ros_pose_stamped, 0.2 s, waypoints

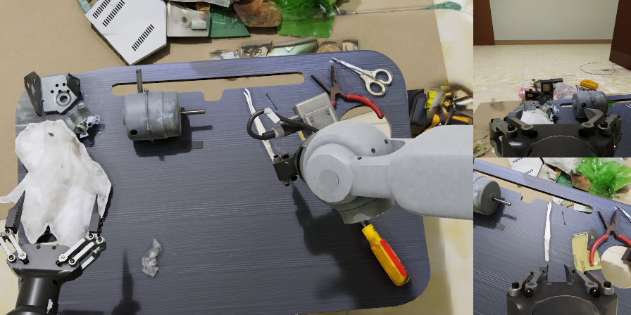R 458 -108 56, 31 12 -94, 33 -94 -1, 26. L 412 213 114, 94 -14 -30, -14 -99 3, 97. Camera 161 -4 1137, 27 -2 -96, -8 -100 0
right_pose: {position: {x: 0.4580, y: -0.1077, z: 0.0558}, orientation: {x: -0.972, y: -0.165, z: -0.166, w: 0.032}}
right_gripper: {position: 0.0260}
left_pose: {position: {x: 0.4122, y: 0.2129, z: 0.1139}, orientation: {x: 0.804, y: -0.048, z: 0.590, w: 0.053}}
left_gripper: {position: 0.0966}

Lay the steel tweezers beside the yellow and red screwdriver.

right_pose: {position: {x: 0.4785, y: -0.0932, z: 0.0527}, orientation: {x: -0.974, y: -0.157, z: -0.161, w: 0.028}}
right_gripper: {position: 0.0247}
